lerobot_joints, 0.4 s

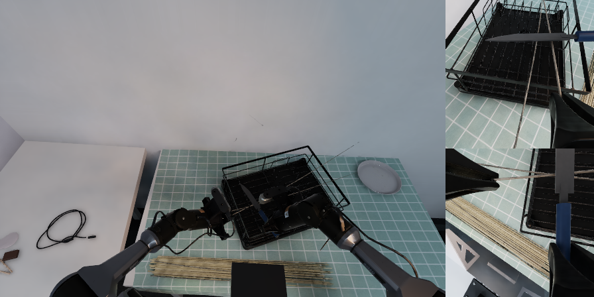R joints 38 82 -67 12 62 4, 236 -83 204, 15 32 -93, 49 -84 -21, 15. L joints -30 76 -46 -52 26 68, 265 45 185, 38 -66 -64, -86 -51 1, 3. Camera -50 53 925, 63 4 -77, 6 -100 0
{"right_j1.pos": 38.3, "right_j2.pos": 81.7, "right_j3.pos": -67.3, "right_j4.pos": 11.8, "right_j5.pos": 61.8, "right_j6.pos": 3.6, "right_grip.pos": 15, "left_j1.pos": -30.0, "left_j2.pos": 75.5, "left_j3.pos": -46.4, "left_j4.pos": -52.5, "left_j5.pos": 26.4, "left_j6.pos": 67.7, "left_grip.pos": 3}

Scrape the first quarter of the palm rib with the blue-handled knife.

{"right_j1.pos": 24.9, "right_j2.pos": 82.7, "right_j3.pos": -65.9, "right_j4.pos": 16.9, "right_j5.pos": 64.4, "right_j6.pos": -11.9, "right_grip.pos": 0, "left_j1.pos": -30.0, "left_j2.pos": 75.5, "left_j3.pos": -46.4, "left_j4.pos": -52.6, "left_j5.pos": 26.4, "left_j6.pos": 67.7, "left_grip.pos": 0}
